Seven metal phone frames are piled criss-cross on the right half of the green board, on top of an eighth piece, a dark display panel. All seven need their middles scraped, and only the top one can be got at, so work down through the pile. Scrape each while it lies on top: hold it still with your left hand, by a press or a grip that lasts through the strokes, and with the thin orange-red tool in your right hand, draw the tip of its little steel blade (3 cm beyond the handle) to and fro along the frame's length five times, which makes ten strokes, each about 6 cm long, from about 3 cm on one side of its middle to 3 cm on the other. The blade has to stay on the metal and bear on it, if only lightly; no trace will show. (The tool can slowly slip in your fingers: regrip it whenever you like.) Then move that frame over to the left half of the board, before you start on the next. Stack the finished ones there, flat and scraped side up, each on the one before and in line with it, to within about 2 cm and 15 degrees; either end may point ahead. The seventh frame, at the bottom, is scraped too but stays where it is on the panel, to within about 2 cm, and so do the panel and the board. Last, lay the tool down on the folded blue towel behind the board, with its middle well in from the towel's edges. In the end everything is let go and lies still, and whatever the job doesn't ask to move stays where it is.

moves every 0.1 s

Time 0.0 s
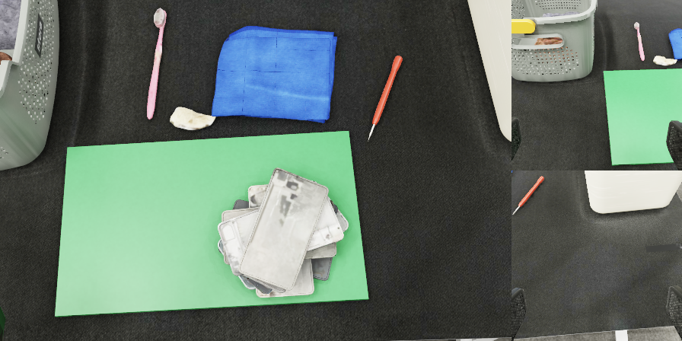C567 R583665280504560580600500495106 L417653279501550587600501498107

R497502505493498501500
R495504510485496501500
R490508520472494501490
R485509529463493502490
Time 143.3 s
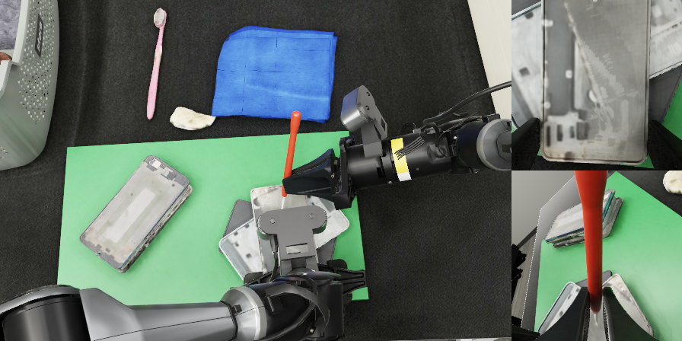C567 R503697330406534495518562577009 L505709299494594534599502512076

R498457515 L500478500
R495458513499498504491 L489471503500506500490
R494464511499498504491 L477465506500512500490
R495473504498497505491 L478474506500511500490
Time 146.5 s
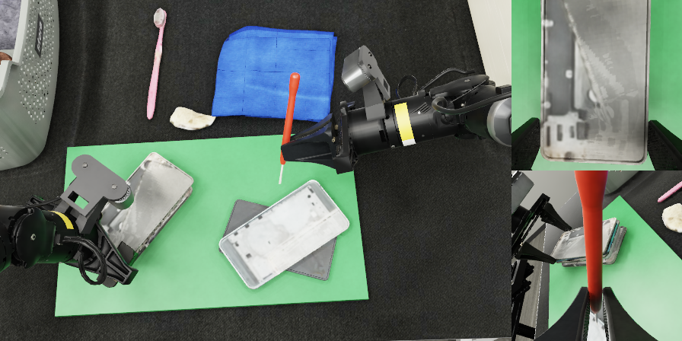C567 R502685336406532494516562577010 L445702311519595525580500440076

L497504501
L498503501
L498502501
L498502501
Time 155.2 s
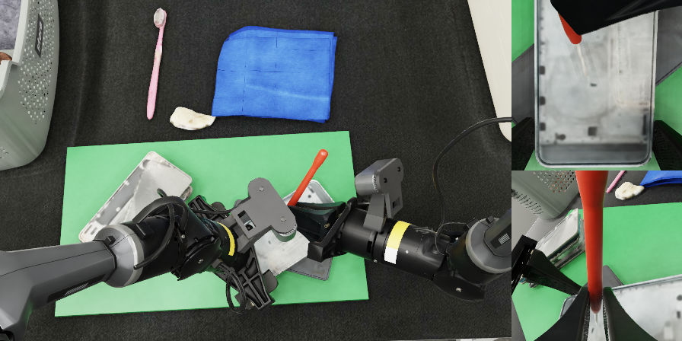C567 R505699320415531542551565557009 L491710307527595518554500416084

R530501516
R533501519
R530501517
R505500502
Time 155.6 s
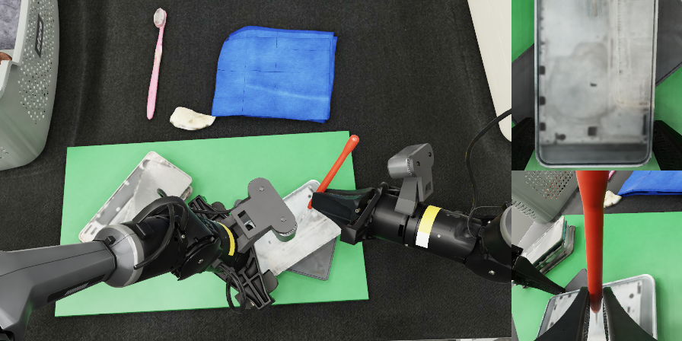C567 R513699325414531541550566556009 L491710307527595518554500416084

R482500489
R477500487
R472501482
R469501477
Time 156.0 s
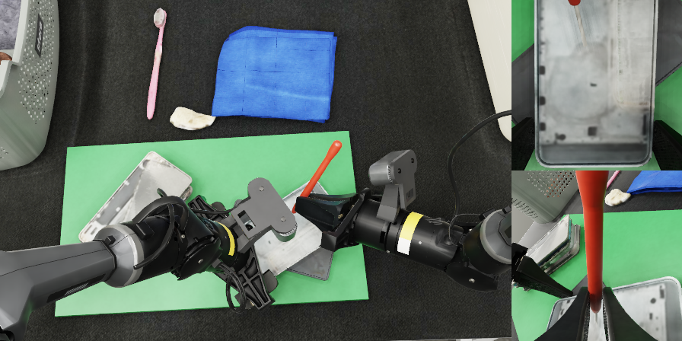C567 R506699322415531543552565556009 L491710307527595518554500416084

R473501479
R497501494
R519501509
R524501511
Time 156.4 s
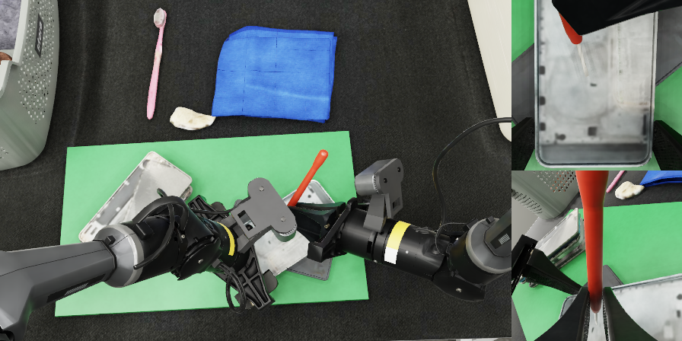C567 R505699320415531542551565557009 L491710307527595518554500416084

R530501516
R533501519
R529501517
R505500502
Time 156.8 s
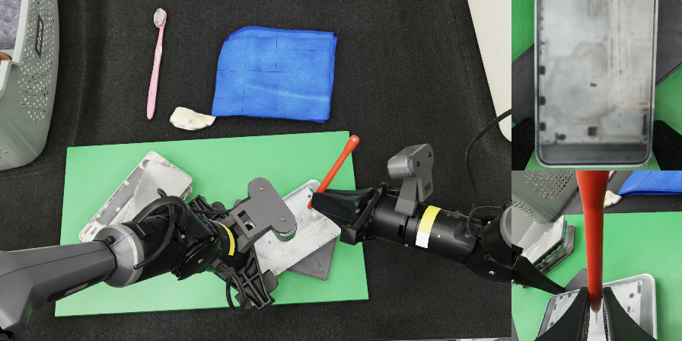C567 R513699324414531541551566556009 L491710307527595518554500416084

R482500489
R478500487
R472501482
R469501478
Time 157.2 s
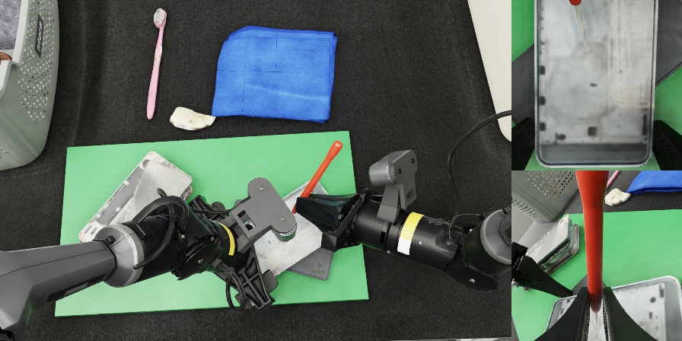C567 R506699322415531543552565556009 L491710307527595518555500416084

R472501479
R497501494
R519501509
R524501511
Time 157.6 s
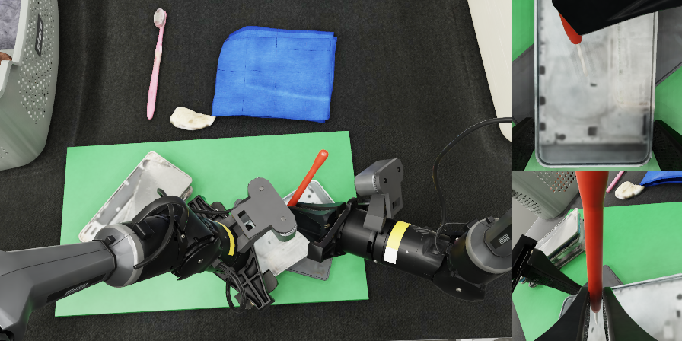C567 R504699320415531542551565557009 L491710307527595518555500416084

R530501516
R533501519
R529501517
R505500502
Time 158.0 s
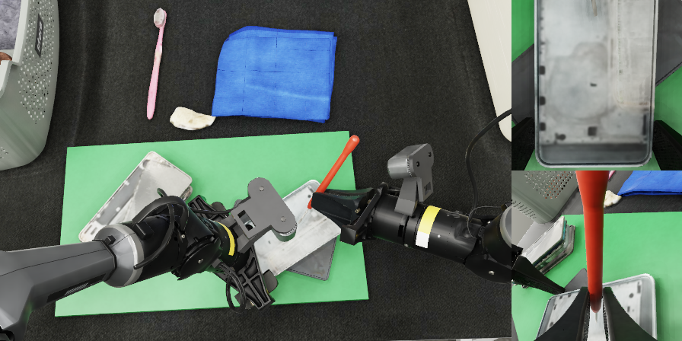C567 R513699325414531541551566556009 L491710307527595518555500416084

R482500489
R478500487
R472501482
R469501478
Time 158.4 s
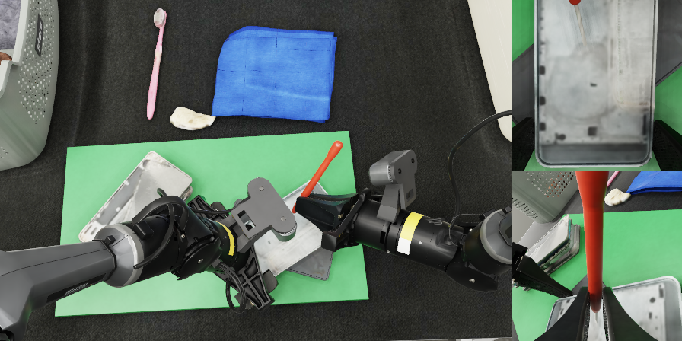C567 R506699322415531543552565556009 L491710307527595518555500416084

R472501479
R497501494
R519501509
R524501511
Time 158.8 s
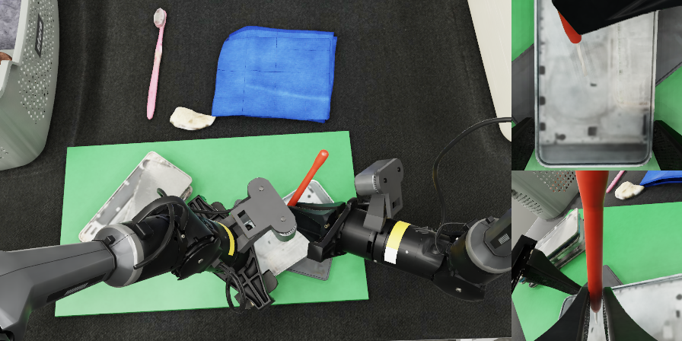C567 R504699320415531542551565557009 L491710307527595518555500416084

R530501516
R533500519
R529501517
R505500502
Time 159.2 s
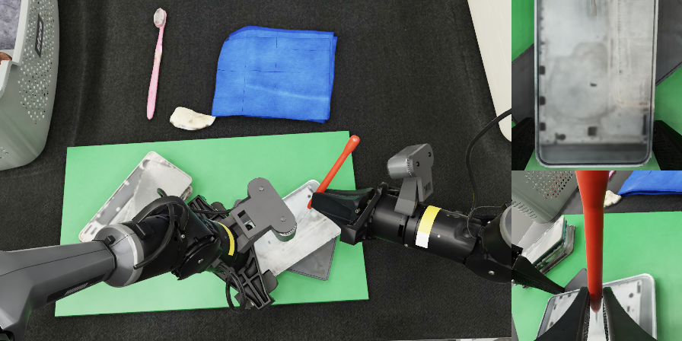C567 R513699325414531541551566556009 L491710307527595518555500416084

R482500489
R478500487
R472500482
R469501478
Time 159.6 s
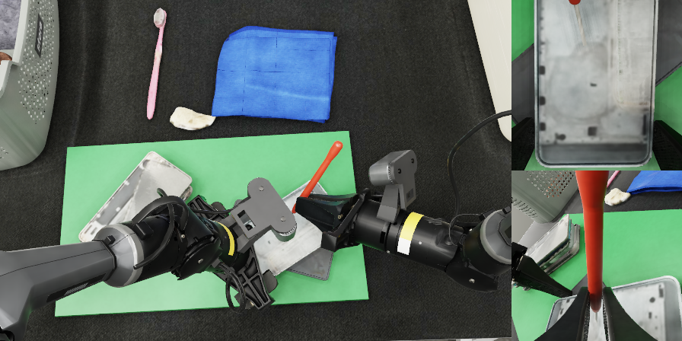C567 R506699322415531543552565556009 L491710307527595518555500416084

R473501479
R496501493
R515501506
R523501511
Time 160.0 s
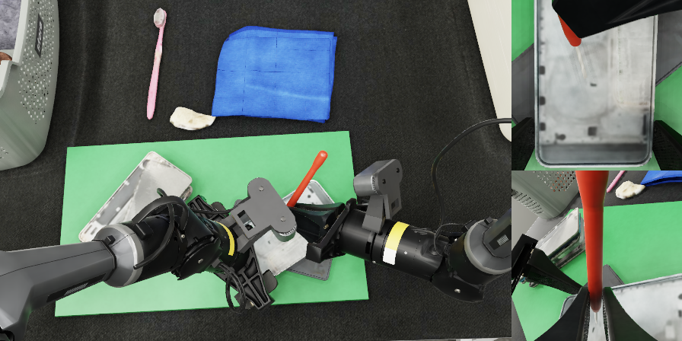C567 R504699320415531542551564557009 L491710307527595518555500416084

R519501509
R517501508
R516501508
R516501509
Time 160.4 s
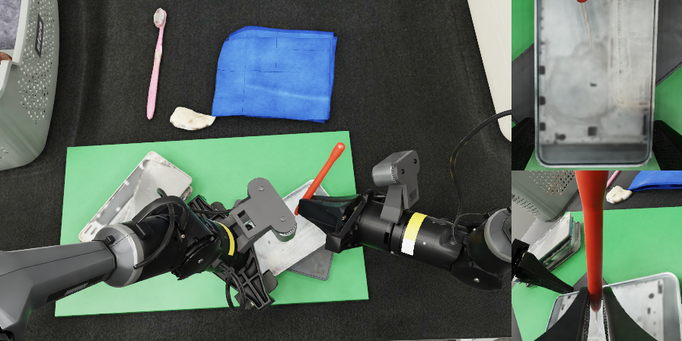C567 R509699322414531541551565557009 L491710307527595518554500416084

R514501508
R512501507
R511500507
R510500508
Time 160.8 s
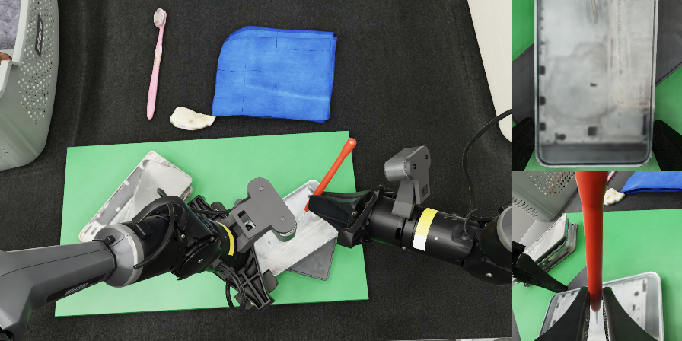C567 R512699324414531541550566556009 L491710307527595518554500416084

R510499509
R509499509
R507499507
R505499506
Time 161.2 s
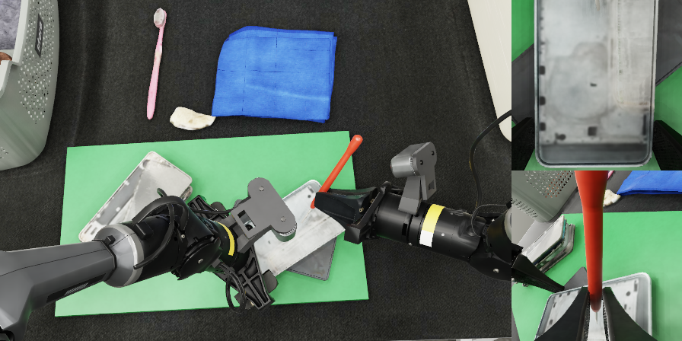C567 R514699325414531540550566556009 L491710307527595518554500416084

R503499505
R503499505
R503499505
R503499505
R502499505
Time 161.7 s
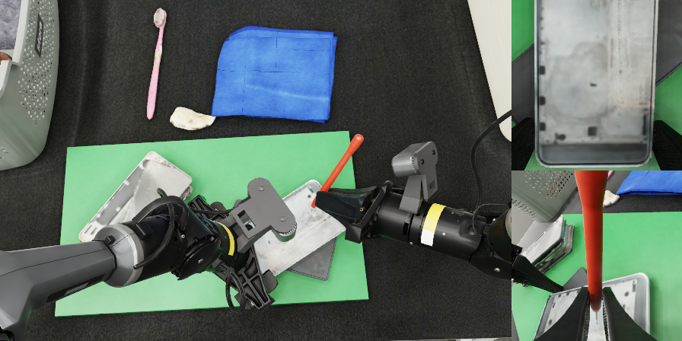C567 R514699325414531540550566556009 L491710307527595518554500416084

R502499504
R501499503
hold
hold
